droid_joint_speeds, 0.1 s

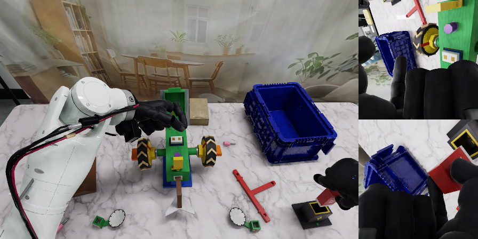R joints -135 -39 120 -119 -78 -26 13, 342 -420 155, -2 -12 -99, -99 -12 3, 22, tips -14 -141 196, -3 -164 188, -30 -137 94, -13 -136 82, 2 -128 80. L joints 63 -78 -72 -99 33 30 -67, 456 -17 283, -45 -85 -27, 72 -16 -68, 38, tips -39 142 188, -27 181 184, -29 139 86, -18 136 76, 1 130 70. Camera 86 -10 715, 68 0 -73, -1 -100 0

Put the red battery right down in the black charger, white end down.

[-0.01, 0.01, -0.05, 0.01, -0.11, 0.07, -0.05, 0.86, 0.000, 0.000, 0.000, 0.000, 0.000, 0.000, 0.000, 0.000, 0.000, 0.000, 0.000, 0.000, 0.000, 0.000, 0.000, 0.00, 0.00, 0.00, 0.00, 0.00, 0.00, 0.00, 0.56, 0.000, 0.000, 0.000, 0.000, 0.000, 0.000, 0.000, 0.000, 0.000, 0.000, 0.000, 0.000, 0.000, 0.000, 0.000]
